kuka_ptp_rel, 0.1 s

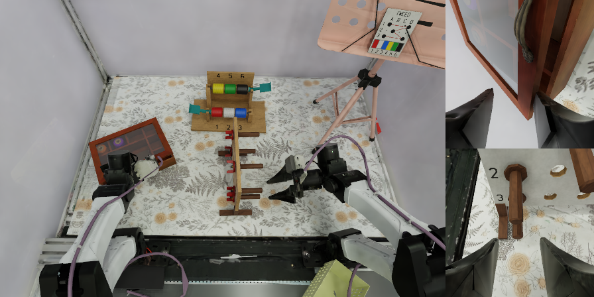R joints 13 65 29 -20 -71 -53, 171 -106 132, -3 96 -27, 100 3 -1, 45. L joints 4 52 21 -16 -18 73, 240 408 89, 63 35 -69, -61 -32 -72, 46. Camera -125 44 896, 50 0 -87, 1 -100 1

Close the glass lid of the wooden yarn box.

R: GRIP(44.6)
L: PTP_REL {A1 0.15, A2 0.03, A3 -0.05, A4 0.14, A5 0.08, A6 0.11}
